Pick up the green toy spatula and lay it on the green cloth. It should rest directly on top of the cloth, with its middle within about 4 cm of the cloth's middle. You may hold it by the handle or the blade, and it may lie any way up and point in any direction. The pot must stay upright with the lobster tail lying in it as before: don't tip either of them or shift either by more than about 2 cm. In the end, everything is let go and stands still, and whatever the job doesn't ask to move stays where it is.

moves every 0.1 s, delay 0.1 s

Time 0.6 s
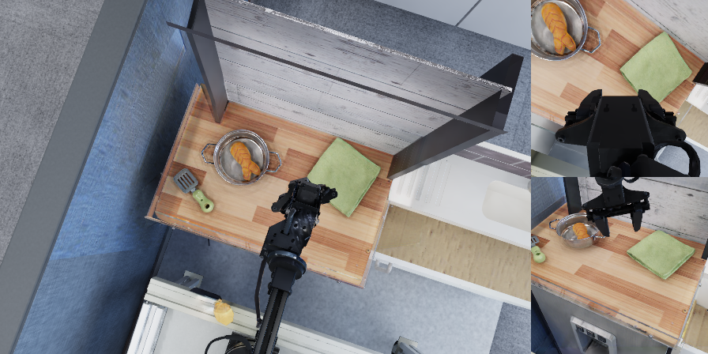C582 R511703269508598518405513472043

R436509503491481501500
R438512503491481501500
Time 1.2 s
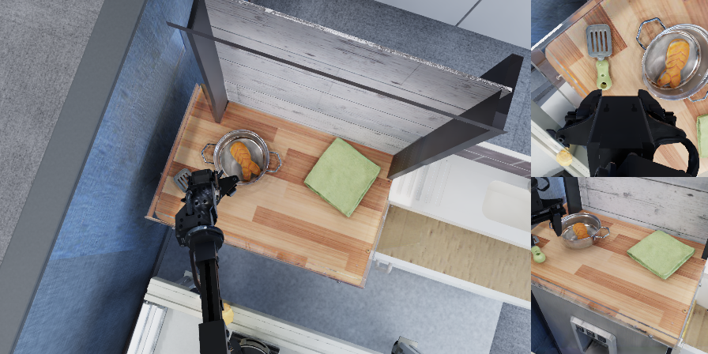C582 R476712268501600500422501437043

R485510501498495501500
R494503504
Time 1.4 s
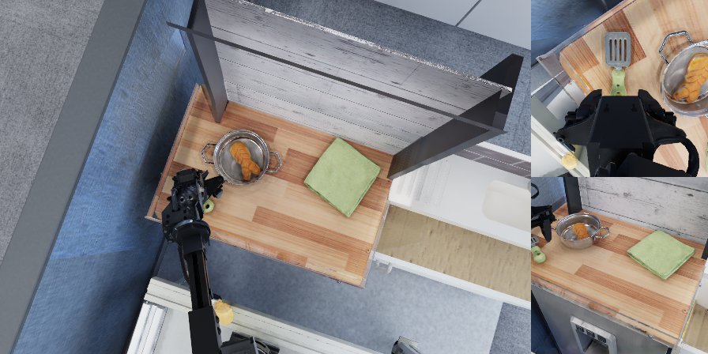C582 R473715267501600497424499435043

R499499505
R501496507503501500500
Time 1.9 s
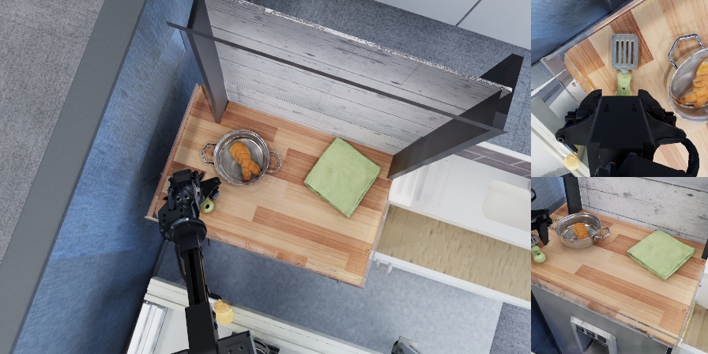C582 R472715267501600497425498434043

R502497504
R502498503
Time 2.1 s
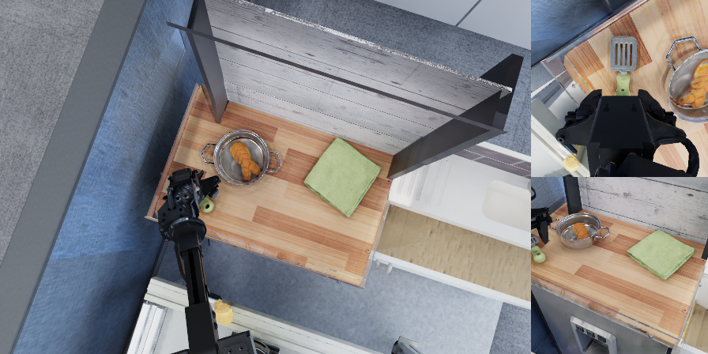C582 R472715268501600497425499434043

R502499502
hold
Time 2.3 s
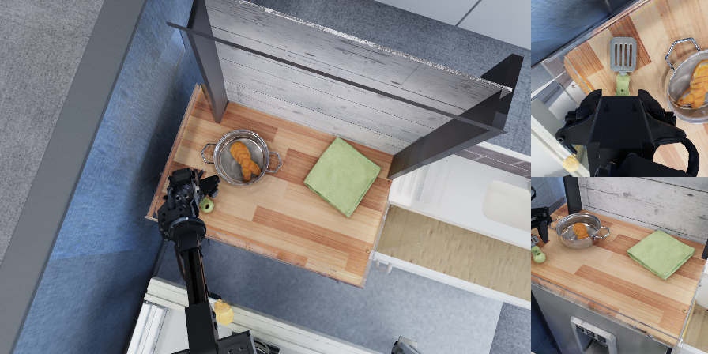C582 R472715268501600498425499434043

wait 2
R501509502
R502517504
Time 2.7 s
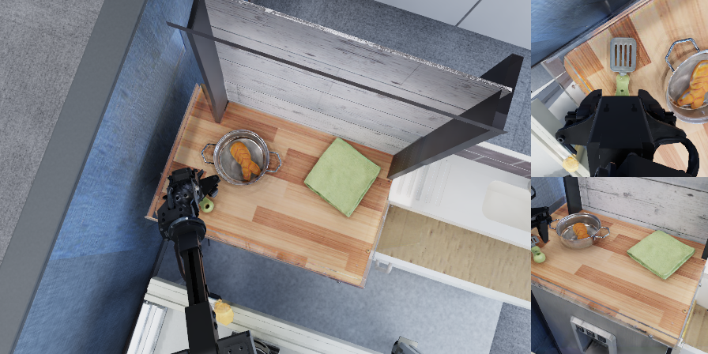C582 R471715269500600499425500434043

R502521501
R502521498
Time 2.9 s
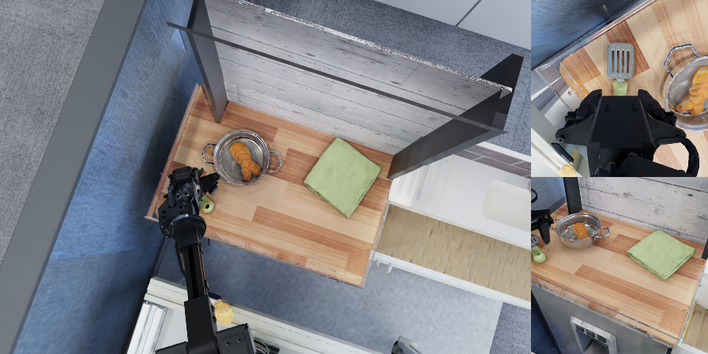C582 R471719270500600500425500434043

R501515496
R501509496
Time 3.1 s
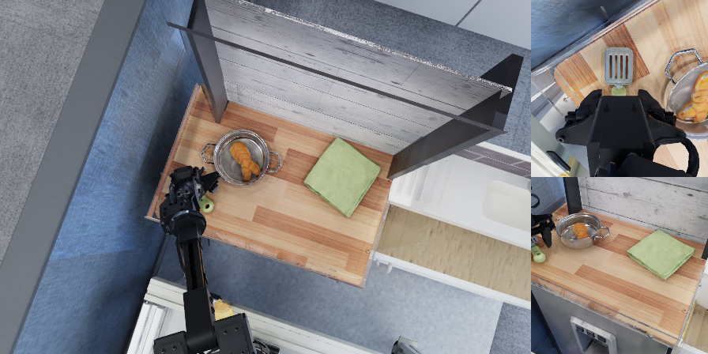C582 R471722271500600501425500434043

R501506496498500500460
R502506496498500500460
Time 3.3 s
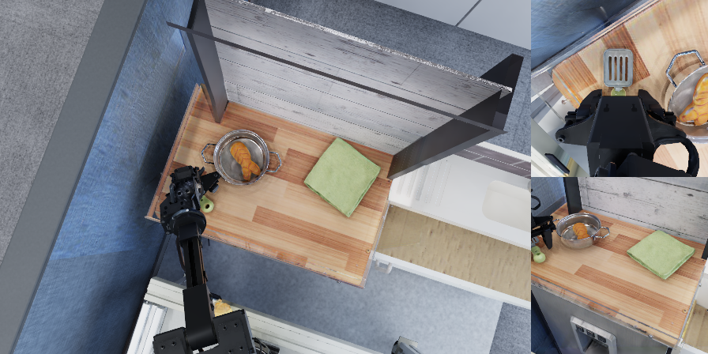C582 R471722271500600501425500434028

R501505496499500500473
R501504496499500500484
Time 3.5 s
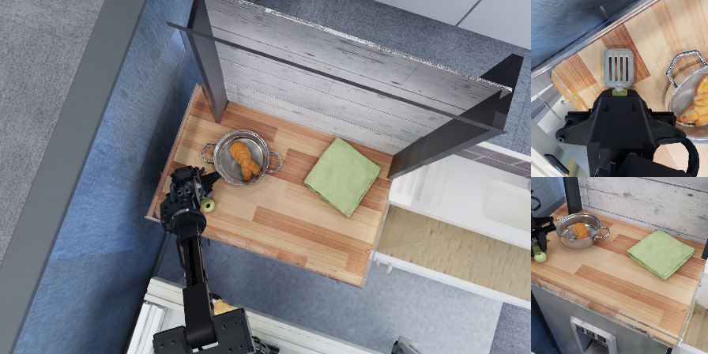C582 R471722271500600501425500434017

R501504496498500500484
R501504496498500500484
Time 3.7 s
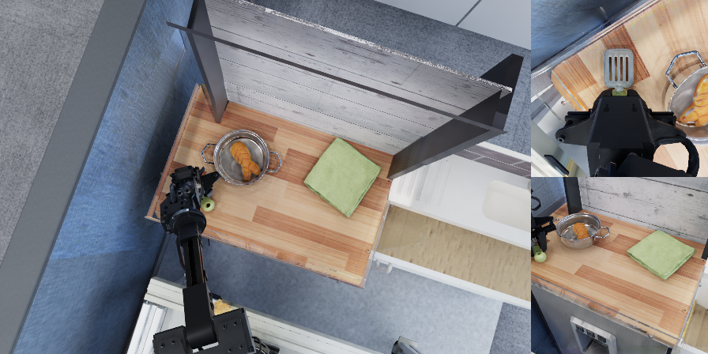C582 R471722271500600501425501434017

R503494495
R504484496
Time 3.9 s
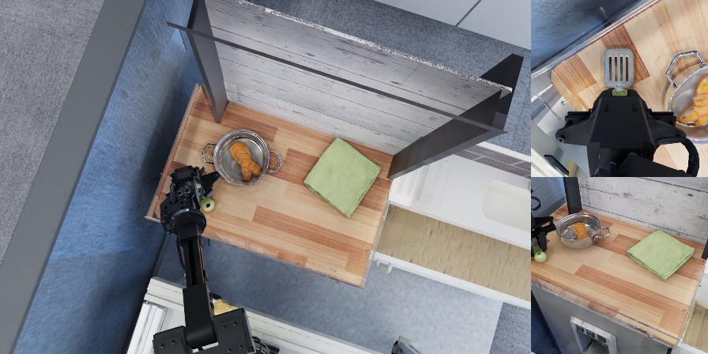C582 R471722271500600501425501434017

R512474499
R519467503
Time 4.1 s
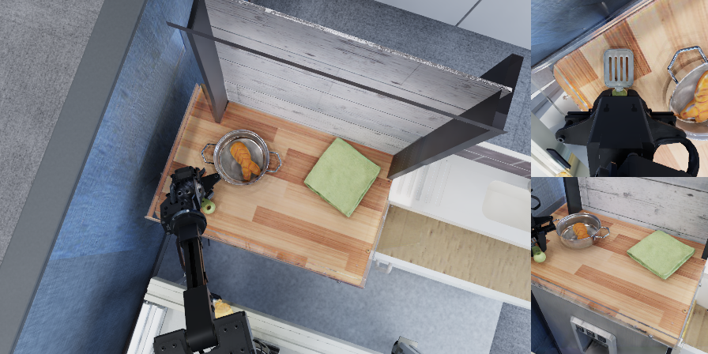C582 R473719269501600498426499433017

R514478503
R505490503
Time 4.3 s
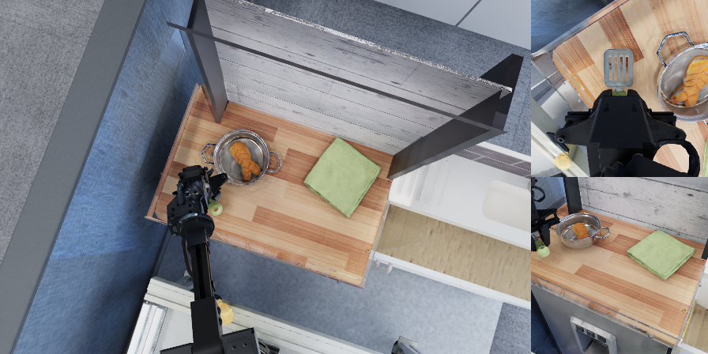C582 R476714269501600498425499434017

R500496502
R500496502
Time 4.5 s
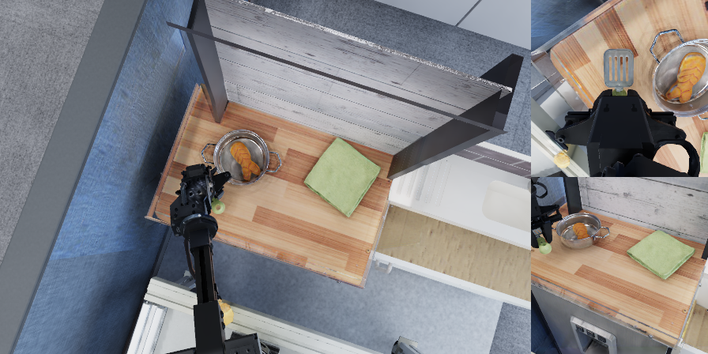C582 R476714269501600498425499434017

R499496501
R500496502
R500497501
R500498501
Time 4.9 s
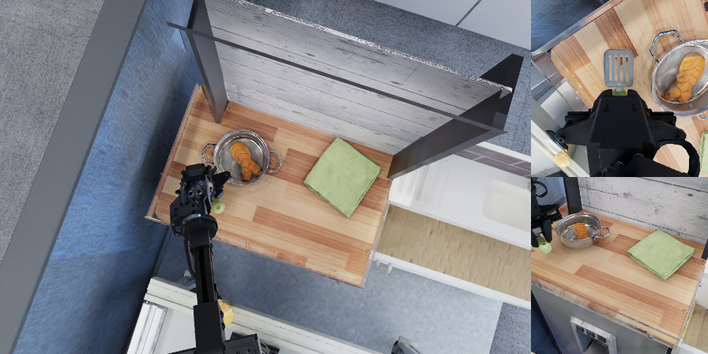C582 R476714270501600498425499434017

hold
hold
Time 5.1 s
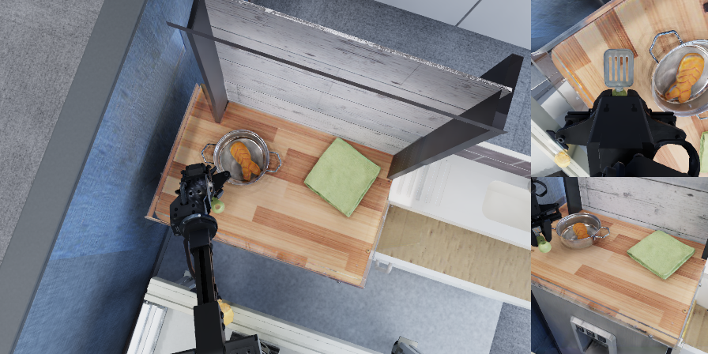C582 R476714270500600498425499434017

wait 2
R511496501
R523492502
R540490504
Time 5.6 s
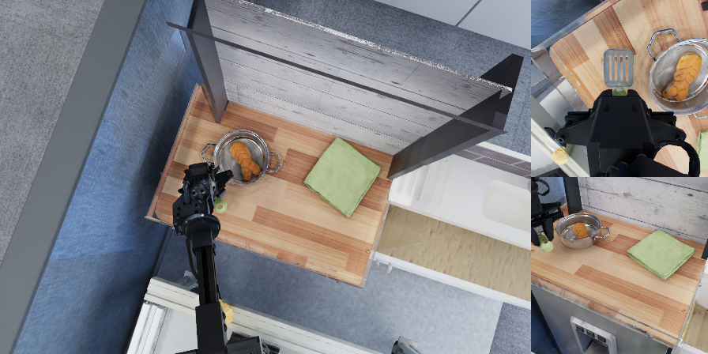C582 R480712270500600498426499433017

R551489505
R562490505
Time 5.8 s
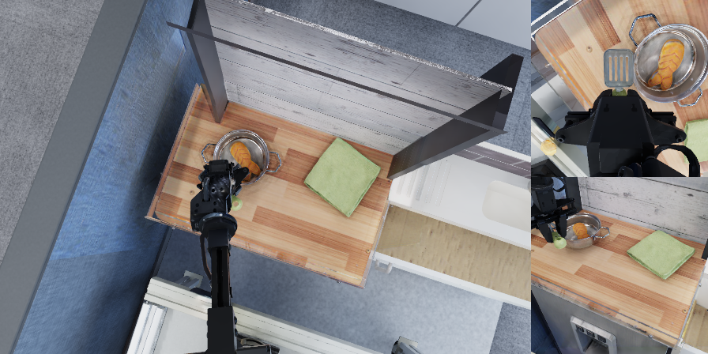C582 R490710271500600497426498432017

R566491505
R569496505500503500490
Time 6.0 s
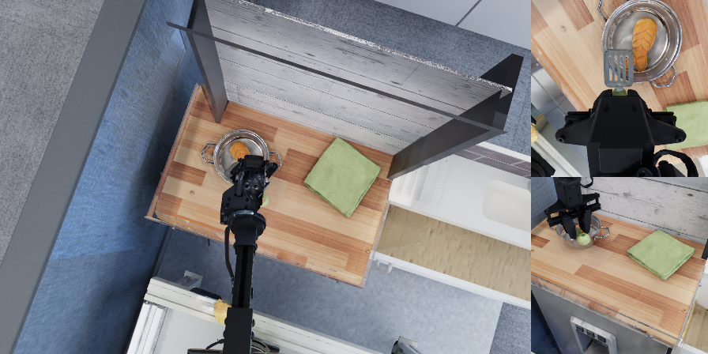C582 R502707273500600499426499432017

R568502505
R567511504499503500490
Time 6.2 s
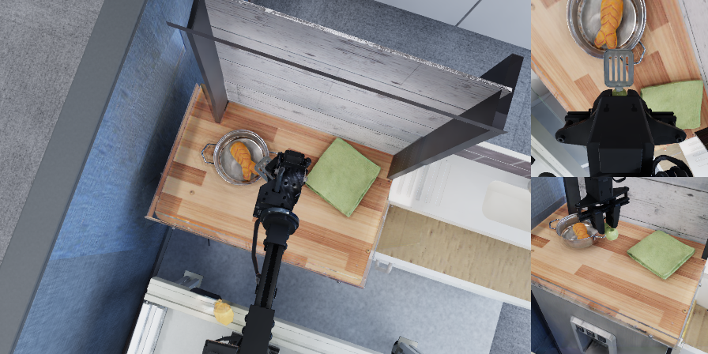C582 R516706275500600500427500432017

R566517503
R552524501498503500490
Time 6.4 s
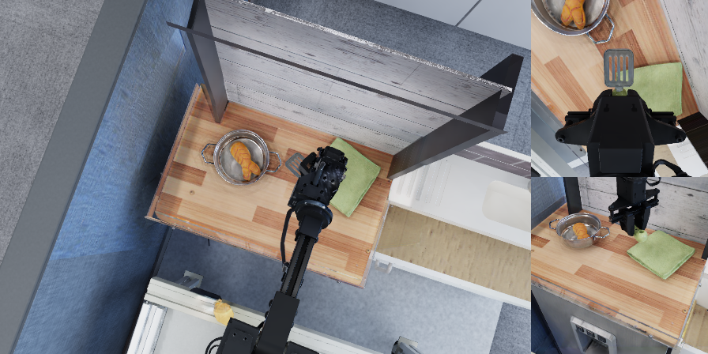C582 R529708276500600501426500432017

R539529500499503500490
R521529500
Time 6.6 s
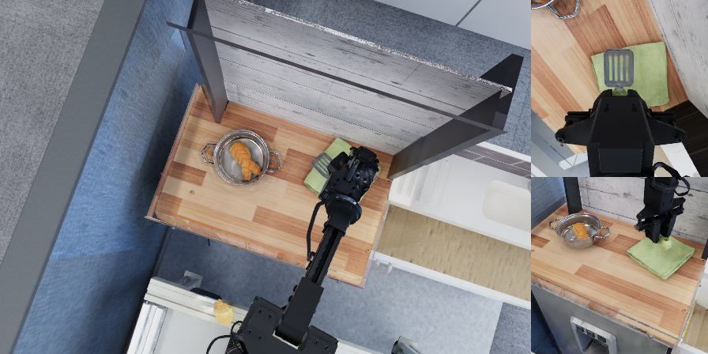C582 R537713276500600499425499434017

R509526501
R503519500
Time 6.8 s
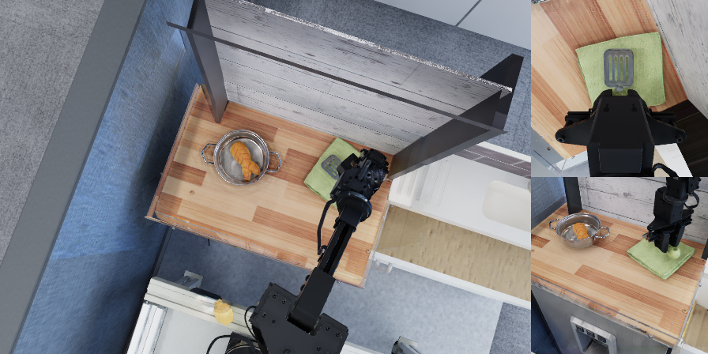C582 R539718276500600499425499434017

R500514500
R499508499
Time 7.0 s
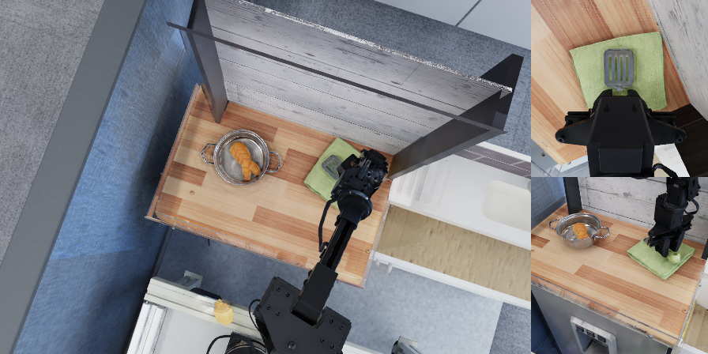C582 R539720276500600499425499434017

R500506499
R500505499
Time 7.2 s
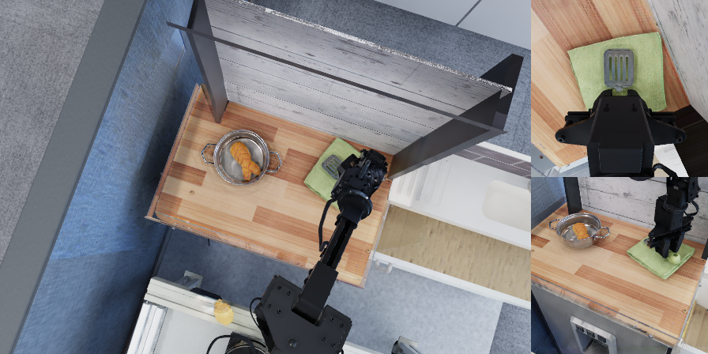C582 R539720276500600500425500434017

R500504499
R499504499
R499504499
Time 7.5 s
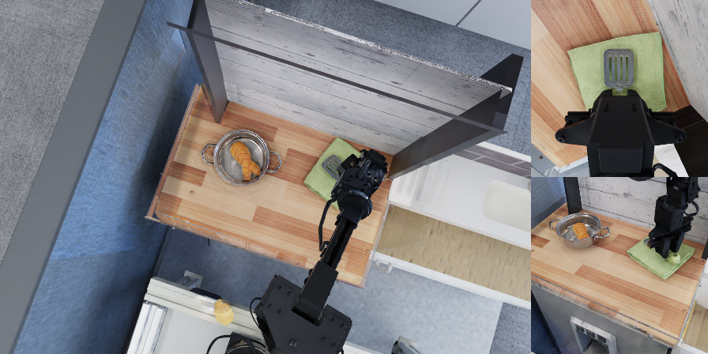C582 R540720277500600500425500434017

R500503499
R499503499
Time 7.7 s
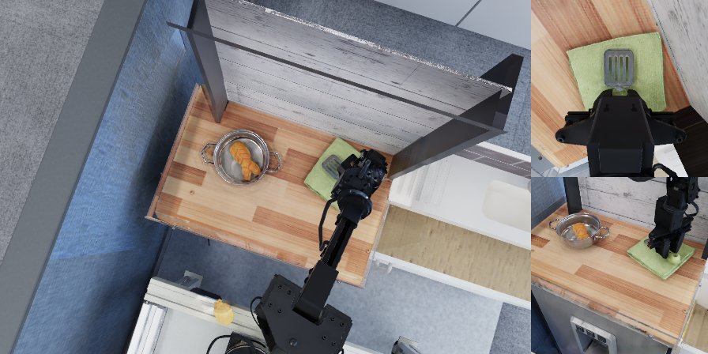C582 R540721277500600500425500434017

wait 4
R500500500500499500516
R500501500499500500516
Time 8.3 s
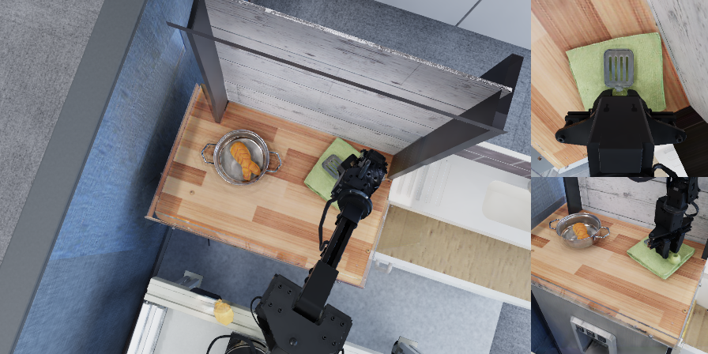C582 R540721277500600500425500434019

R500501500499500500513
hold
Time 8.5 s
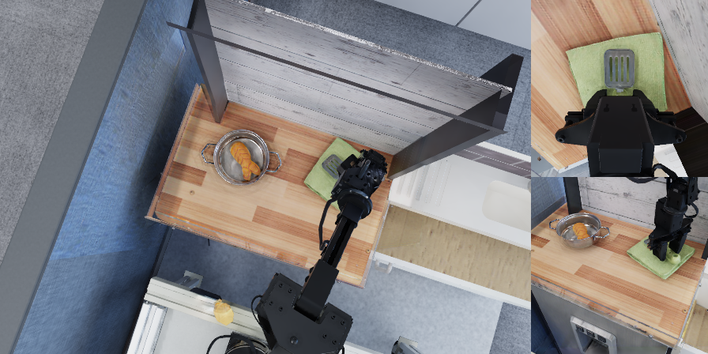C582 R539722276500600499425499434032

hold
hold
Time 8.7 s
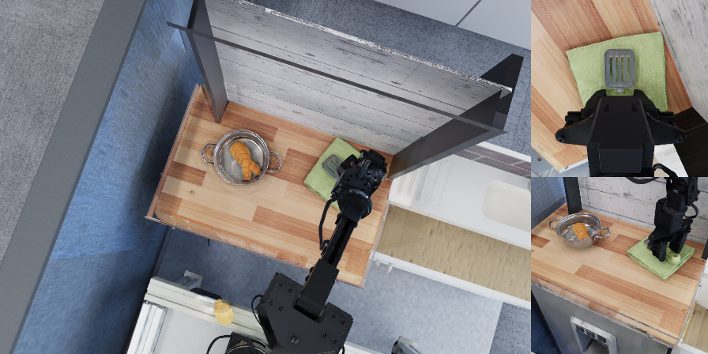C582 R539722276500600499425499434032

hold
R500493500
R500486500
R499476498
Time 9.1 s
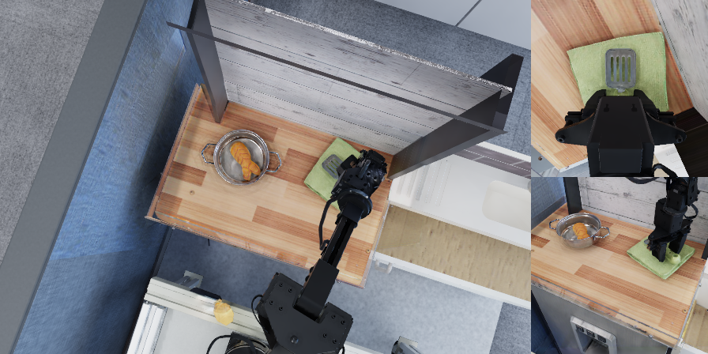C582 R539721275498600497425497434032

R500466498
R496461488502500499518
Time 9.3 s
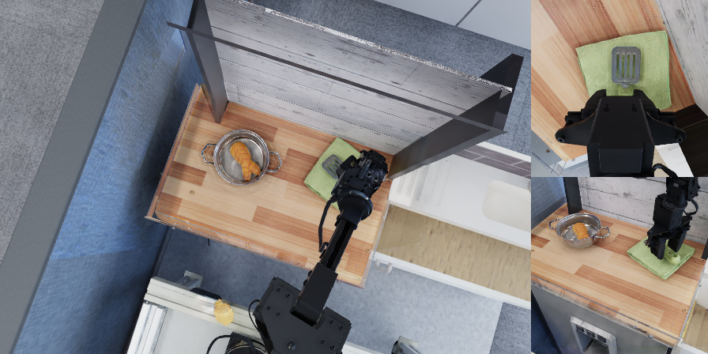C582 R538715275498600497425496434032

R492461475502500499518
R489472466501500499510
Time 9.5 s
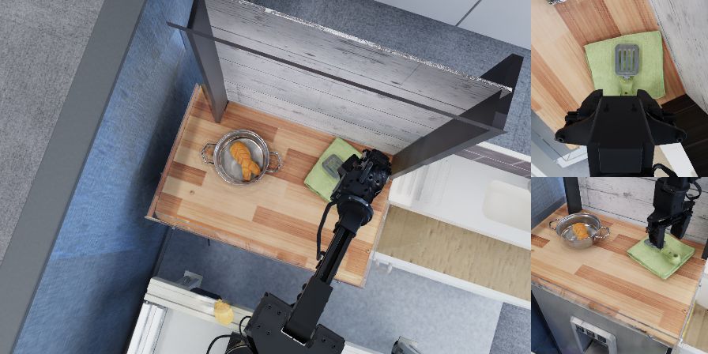C582 R537707272499600500425499434048

R488486462
R489494469
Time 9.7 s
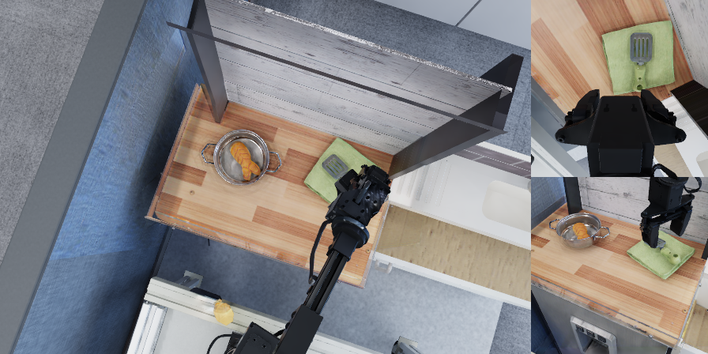C582 R534704264499600499425498434049

R492496477
R497498488
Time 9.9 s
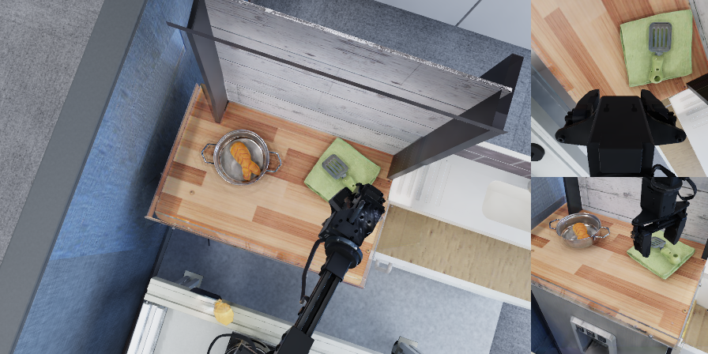C582 R533703259499600499425498434049

R500499495
hold
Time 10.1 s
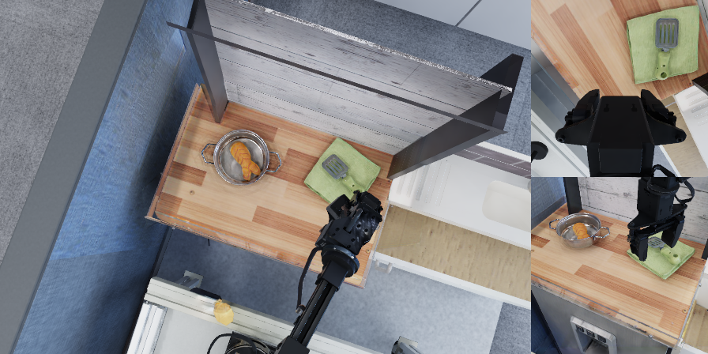C582 R532703258499600499425498434049

hold
hold
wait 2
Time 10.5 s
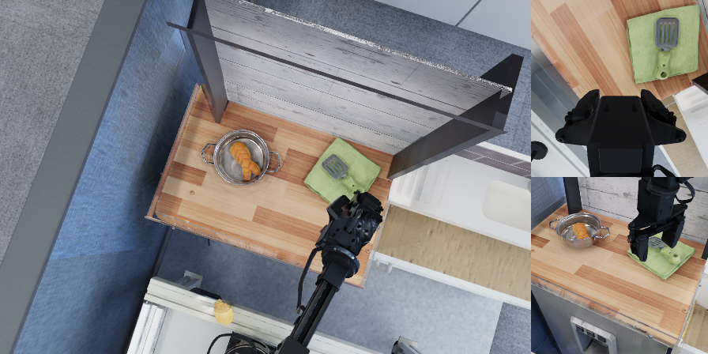C582 R532703258499600499425498434049

hold
hold
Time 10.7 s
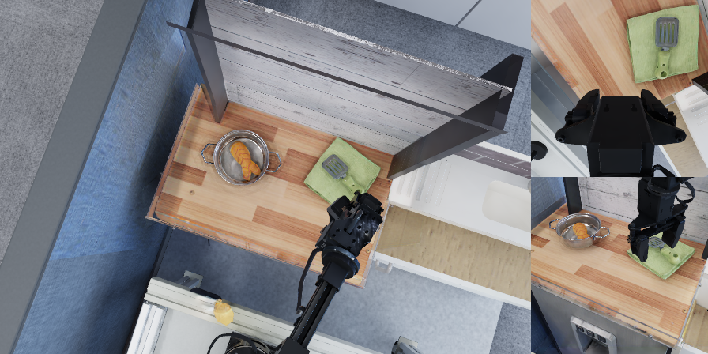C582 R533703258499600499425498434049

hold
hold
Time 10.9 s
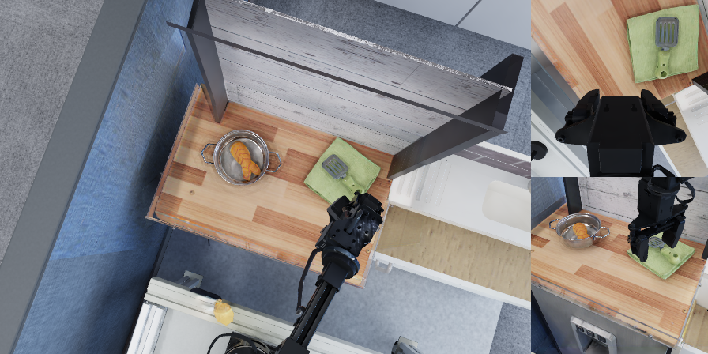C582 R533703258499600499425498434049

hold
hold
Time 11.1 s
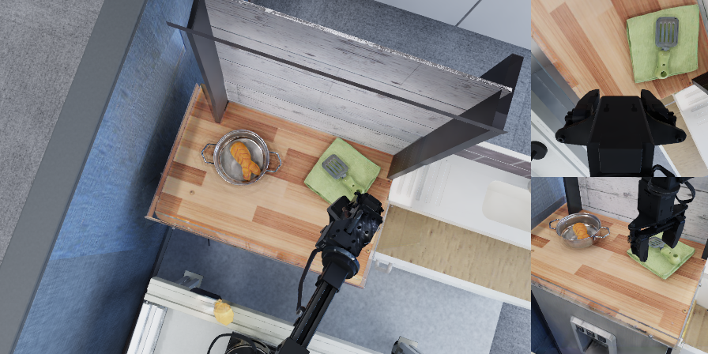C582 R533703258499600499425499434049

hold
hold
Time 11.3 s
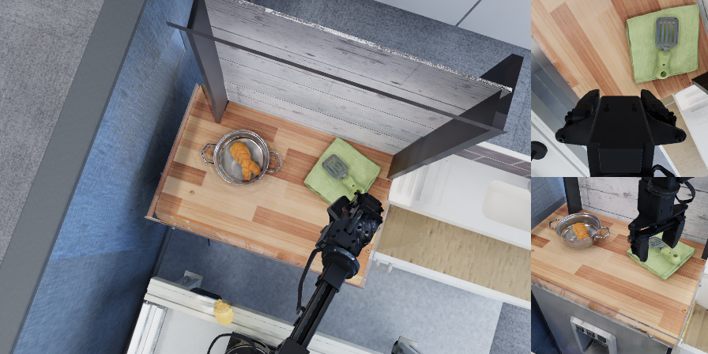C582 R533703258499600499425499434049

done
